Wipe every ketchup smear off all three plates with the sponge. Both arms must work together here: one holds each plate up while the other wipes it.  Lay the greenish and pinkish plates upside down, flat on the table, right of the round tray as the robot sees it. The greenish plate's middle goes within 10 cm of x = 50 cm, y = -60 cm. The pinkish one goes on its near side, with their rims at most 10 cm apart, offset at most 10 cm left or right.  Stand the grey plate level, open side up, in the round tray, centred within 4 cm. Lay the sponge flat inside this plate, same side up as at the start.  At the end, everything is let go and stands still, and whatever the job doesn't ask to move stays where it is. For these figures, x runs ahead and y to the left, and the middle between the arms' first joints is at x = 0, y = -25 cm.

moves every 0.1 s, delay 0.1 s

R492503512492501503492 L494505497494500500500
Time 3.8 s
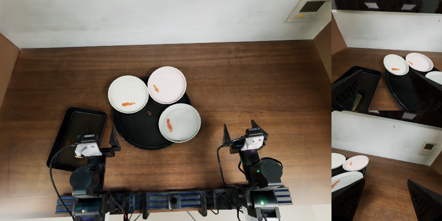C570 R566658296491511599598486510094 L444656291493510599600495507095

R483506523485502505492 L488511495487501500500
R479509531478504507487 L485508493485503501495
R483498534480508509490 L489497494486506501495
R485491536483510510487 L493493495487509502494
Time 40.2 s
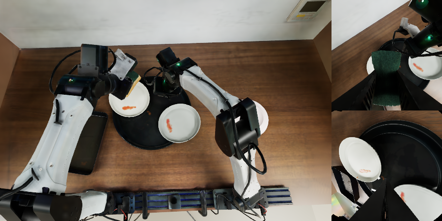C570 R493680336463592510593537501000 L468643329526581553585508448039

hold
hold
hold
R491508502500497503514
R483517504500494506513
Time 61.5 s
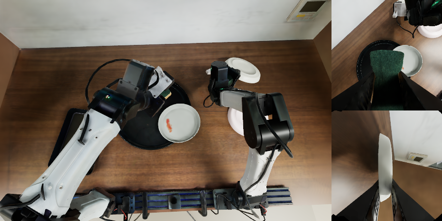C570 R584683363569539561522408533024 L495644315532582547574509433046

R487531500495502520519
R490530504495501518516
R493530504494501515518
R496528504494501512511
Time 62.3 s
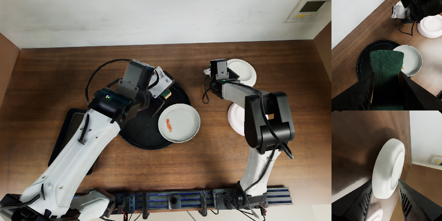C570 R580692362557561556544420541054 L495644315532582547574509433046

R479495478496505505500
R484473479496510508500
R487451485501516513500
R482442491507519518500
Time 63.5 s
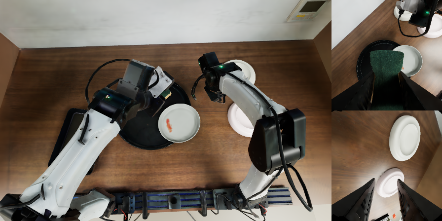C570 R562675334544586526582450529045 L495644315532582547574509433046

R475492475501514514495
R474493473501515514495
R474497467498515514495
R476501469497513512500
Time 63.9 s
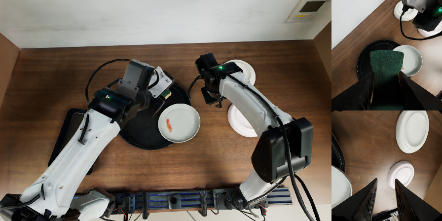C570 R555671327535591522590461518038 L495644315532582547574509433046

R476505465496514513500
R476508461494515514500
R480509465494513512500
R480512467494513512500
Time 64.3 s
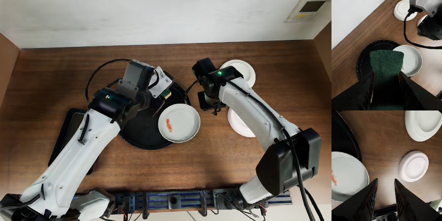C570 R548670317523596516597475507037 L495644315532582547574509433046

R482515468494513511500
R482518468493512510500
R486515476495510508500
R488515482496508506500
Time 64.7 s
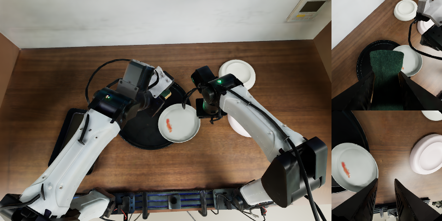C570 R543672308513599509599487496037 L495644315532582547574509433046

R491515484496507505500
R492516484496505504500
R494515485496504503500
R494513487496504502500
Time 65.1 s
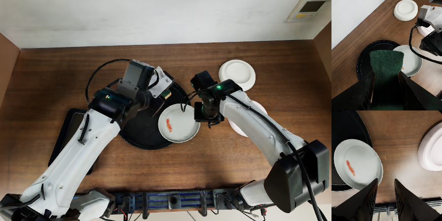C570 R540675304506600507599495489037 L495644315532582547574509433046

R495512488497503502500
R495513488497503502500
R496513487497503501500
R497511489497502500500
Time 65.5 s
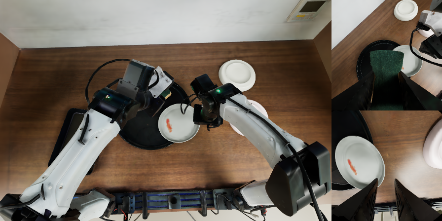C570 R539677303503600506599498486037 L495644315532582547574509433046

R498509492497501499500
R499508494
R499508494
R500508494
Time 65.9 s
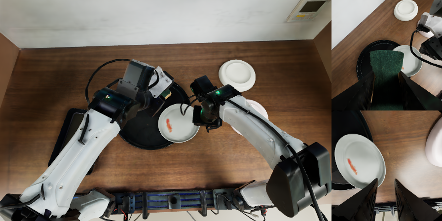C570 R538677302503600506599498485037 L495644315532582547574509433046

R500508495
R501507496
R501505497
R500505498
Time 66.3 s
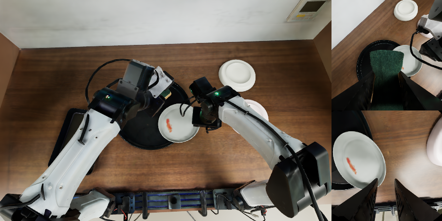C570 R538678301503600505599498485037 L495644315532582547574509433046

R500504499
R500503499
R501503499
R501503500
R501502500
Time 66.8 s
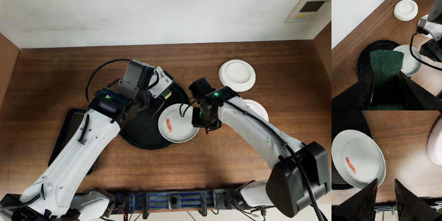C570 R538679300503600504599497485037 L495644315532582547574509433046

hold
hold
hold
R499503501498504504492
R499506501496508508492
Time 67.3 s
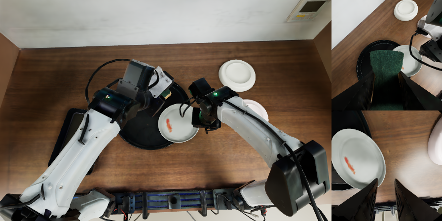C570 R538679300503600504599497485035 L495644315532582547574509433046

R498511501495511511493
R499514500494512512500
R497516499495509509500
R497517498496506506500
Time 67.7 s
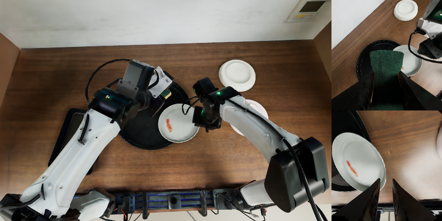C570 R537684301494600500597506475027 L495644315532582547574509433046

R497517498498504504500
R499517498498503502500
R500511498498502501500
R501505499
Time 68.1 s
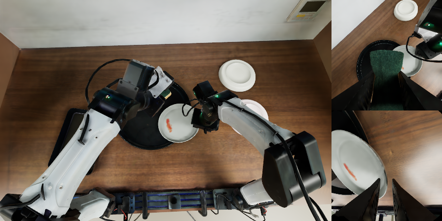C570 R536689301492600498596507473027 L495644315532582547574509433046

hold
hold
hold
hold
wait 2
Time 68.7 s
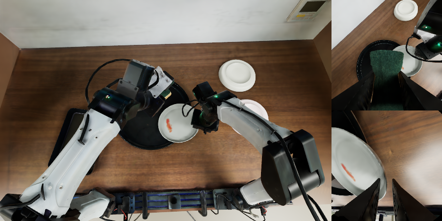C570 R536689300491600498596508472027 L495644315532582547574509433046

R501500501500501501473
R500500501500501500473
R500500500500500500493
hold
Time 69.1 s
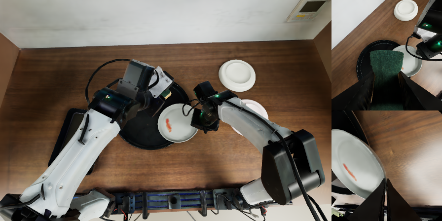C570 R536689301489599498595510472004 L495644315532582547574509433046

hold
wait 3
R502488501
R502475503
R494460512505498502497
